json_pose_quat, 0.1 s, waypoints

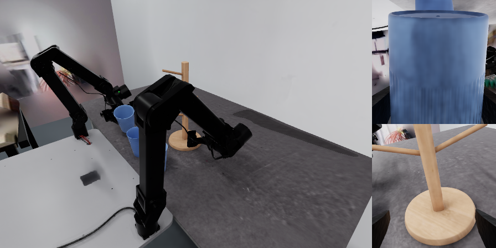R 328 -177 116, 22 94 -25, 95 -26 -17, 87. L 158 109 122, -11 -97 -22, 98 -13 12, 76. Camera -140 -642 554, 56 65 -52, 76 -65 0
{"right": {"position": [0.328, -0.177, 0.116], "rotation": [0.422, -0.658, -0.437, -0.445], "gripper": 0.087}, "left": {"position": [0.158, 0.109, 0.122], "rotation": [0.445, 0.611, 0.485, -0.440], "gripper": 0.076}}

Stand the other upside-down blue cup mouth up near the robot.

{"right": {"position": [0.333, -0.171, 0.116], "rotation": [0.398, -0.606, -0.488, -0.487], "gripper": 0.088}, "left": {"position": [0.151, 0.107, 0.118], "rotation": [0.429, 0.561, 0.503, -0.497], "gripper": 0.065}}
